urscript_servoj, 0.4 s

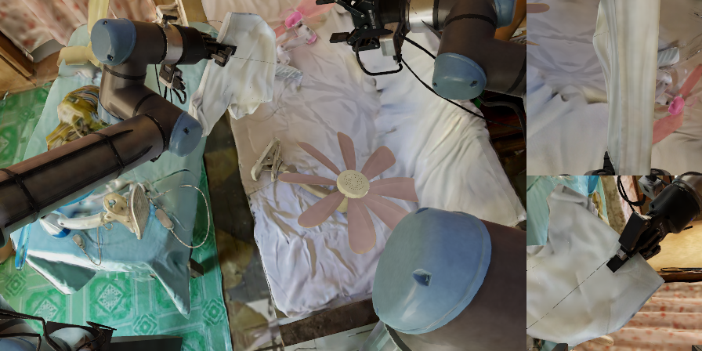R joints 79 -67 86 -120 -25 14, 716 -131 451, 25 88 -41, 15 39 91, 88. L joints 61 -65 98 -171 -97 3, 720 84 350, 58 -47 -67, 59 80 -5, 17. Camera 133 -114 1030, 37 10 -92, 12 -99 -6
servoj([1.3813, -1.1660, 1.4962, -2.0861, -0.4352, 0.2405]) # right
rq_move(0) # right
servoj([1.0564, -1.1411, 1.7147, -2.9765, -1.6958, 0.0475]) # left
rq_move(206) # left

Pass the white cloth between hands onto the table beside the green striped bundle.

servoj([1.3626, -1.1764, 1.4670, -1.9526, -0.4205, 0.1359]) # right
rq_move(1) # right
servoj([1.1578, -1.0717, 1.1962, -1.9649, -1.6617, 0.1327]) # left
rq_move(254) # left
